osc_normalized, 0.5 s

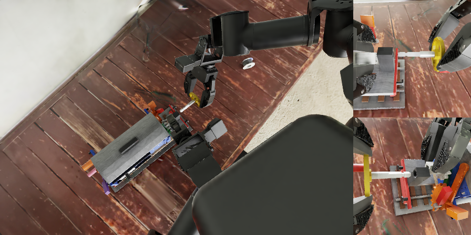R 324 -225 107, -21 54 -82, 92 -18 -35, 66. L 327 -103 127, 59 -27 -76, -76 13 -64, 20. Camera 180 48 953, 18 -20 -96, -75 -66 0

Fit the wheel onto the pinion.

[0.000, 0.000, 0.000, 0.000, 0.000, 0.000, 0.38, 0.060, -0.012, -0.019, -0.003, -0.023, -0.002, 1.00]
